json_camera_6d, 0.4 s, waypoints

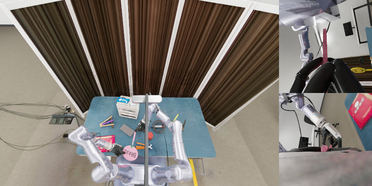R -36 340 1037, -86 50 -12, 8 36 93, 12, tips -11 99 107, -31 107 138, -31 74 86, -43 74 67, -58 71 57. L -119 510 999, 93 2 -37, 34 35 87, 6, tips 16 99 108, 42 103 136, 34 77 77, 47 83 63, 62 81 51. Camera 1289, 0 -62 -79
{"right": {"position": [-0.036, 0.340, 1.037], "rotation": [-0.510, -0.788, 0.346, 0.076, 0.359, 0.930], "gripper": 0.012, "thumb": [-0.011, 0.099, 0.107], "index": [-0.031, 0.107, 0.138], "middle": [-0.031, 0.074, 0.086], "ring": [-0.043, 0.074, 0.067], "little": [-0.058, 0.071, 0.057]}, "left": {"position": [-0.119, 0.510, 0.999], "rotation": [-0.151, 0.936, -0.317, 0.344, 0.350, 0.871], "gripper": 0.006, "thumb": [0.016, 0.099, 0.108], "index": [0.042, 0.103, 0.136], "middle": [0.034, 0.077, 0.077], "ring": [0.047, 0.083, 0.063], "little": [0.062, 0.081, 0.051]}}

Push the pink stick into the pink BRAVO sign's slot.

{"right": {"position": [-0.038, 0.349, 1.035], "rotation": [-0.507, -0.788, 0.349, 0.076, 0.362, 0.929], "gripper": 0.000, "thumb": [-0.011, 0.099, 0.107], "index": [-0.031, 0.107, 0.138], "middle": [-0.031, 0.074, 0.086], "ring": [-0.043, 0.074, 0.067], "little": [-0.058, 0.071, 0.057]}, "left": {"position": [-0.119, 0.510, 0.999], "rotation": [-0.151, 0.936, -0.318, 0.343, 0.351, 0.871], "gripper": 0.000, "thumb": [0.016, 0.099, 0.108], "index": [0.042, 0.103, 0.136], "middle": [0.034, 0.077, 0.077], "ring": [0.047, 0.083, 0.063], "little": [0.062, 0.081, 0.051]}}
